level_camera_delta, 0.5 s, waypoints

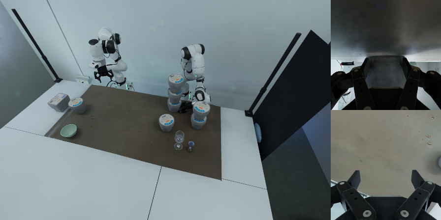R -519 788 1061, -1 100 -4, -97 -1 -24, 88. L 141 1154 1072, -86 50 7, -9 -1 -100, 64. Camera 1171, 0 74 68, 100 0 0

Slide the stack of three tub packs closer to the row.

R523499509497494498500 L448493502501502500499
